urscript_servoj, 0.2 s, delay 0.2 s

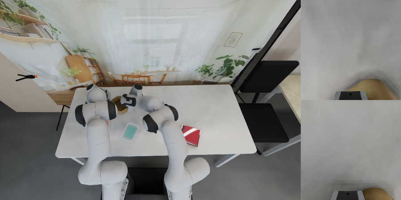R joints 24 59 7 -78 22 145 146, 639 182 28, 0 37 -93, -100 1 0, 0. L joints 5 43 12 -100 -39 130 -3, 618 351 51, 0 -37 -93, 100 2 -1, 0. Camera -148 -40 1255, 57 2 -82, 2 -100 -1
servoj([0.4259, 1.0243, 0.1302, -1.3639, 0.3872, 2.5271, 2.5452]) # right
rq_move(255) # right
servoj([0.0891, 0.7516, 0.2058, -1.7483, -0.6804, 2.2644, -0.0506]) # left
rq_move(255) # left

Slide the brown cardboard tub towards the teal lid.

servoj([0.4464, 0.8857, 0.1254, -1.6081, 0.4757, 2.6887, 2.6185]) # right
servoj([0.0822, 0.8011, 0.1755, -1.6763, -0.6351, 2.2141, 0.0348]) # left
